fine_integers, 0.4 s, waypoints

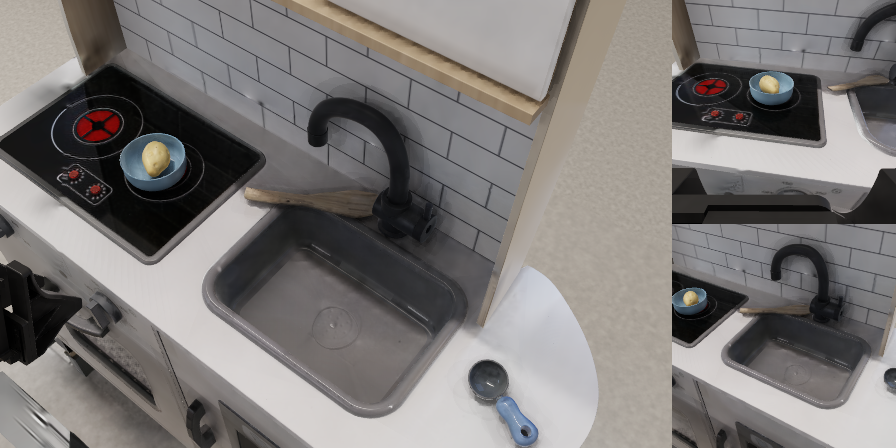R 220 226 72, 93 10 -34, 12 -99 5, 49. Camera 101 -221 677, 48 37 -80, 62 -79 0
22027,22559,7176,-25442,-2070,-17836,4947

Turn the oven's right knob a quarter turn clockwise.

20790,21451,6020,-26313,-3331,-17279,4936
